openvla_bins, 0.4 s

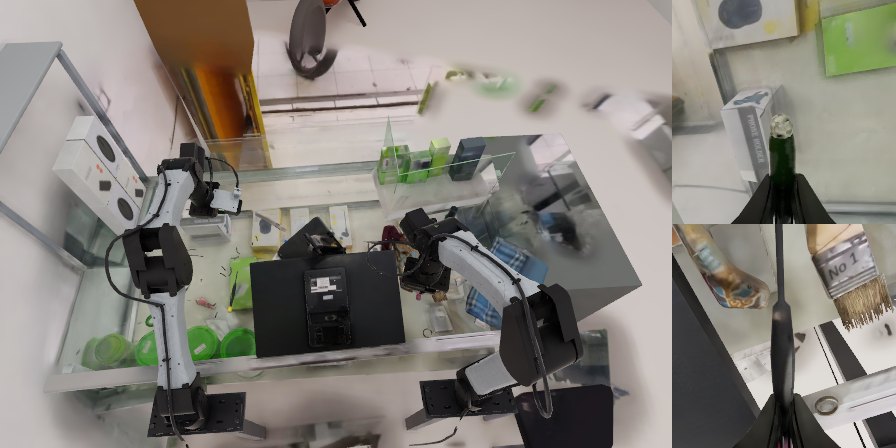R 208 160 907, 2 56 83, 96 21 -17, 7. L -353 -39 1077, 3 35 94, -8 94 -34, 10. Camera 937, 0 -53 -85

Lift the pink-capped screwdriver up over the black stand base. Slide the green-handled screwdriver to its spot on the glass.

128 128 128 128 128 128 0 128 130 131 128 130 128 0
